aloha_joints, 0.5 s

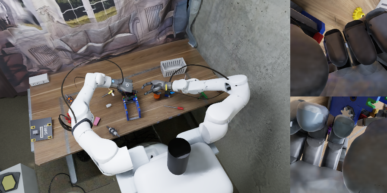R joints 25 -70 -120 -107 56 6 -2, 520 -95 133, -18 86 -47, -83 12 54, 95, tips -64 -112 231, -66 -225 230, -8 -128 156, 13 -124 144, 20 -139 139. L joints -16 27 81 -57 102 -50 46, 582 7 111, 43 -13 -89, -10 -99 9, 70, tips -64 133 228, -63 214 226, -16 144 139, 0 148 130, 17 150 127. Camera -195 170 1238, 52 -19 -83, -34 -94 0
[-0.286, 0.464, 1.417, -0.995, 1.775, -0.864, 0.805, 0.74, -0.064, 0.133, 0.228, -0.063, 0.214, 0.226, -0.016, 0.144, 0.139, 0.000, 0.148, 0.130, 0.017, 0.150, 0.127, 0.444, -1.230, -2.086, -1.860, 0.969, 0.103, -0.037, 1.00, -0.064, -0.112, 0.231, -0.066, -0.225, 0.230, -0.008, -0.128, 0.156, 0.013, -0.124, 0.144, 0.020, -0.139, 0.139]

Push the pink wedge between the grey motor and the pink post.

[-0.343, 0.442, 1.419, -0.940, 1.790, -0.903, 0.857, 0.76, -0.064, 0.134, 0.228, -0.062, 0.214, 0.226, -0.016, 0.144, 0.139, 0.000, 0.148, 0.130, 0.017, 0.150, 0.127, 0.444, -1.230, -2.086, -1.860, 0.969, 0.103, -0.037, 1.00, -0.064, -0.112, 0.231, -0.066, -0.225, 0.230, -0.008, -0.128, 0.156, 0.013, -0.124, 0.144, 0.020, -0.139, 0.139]
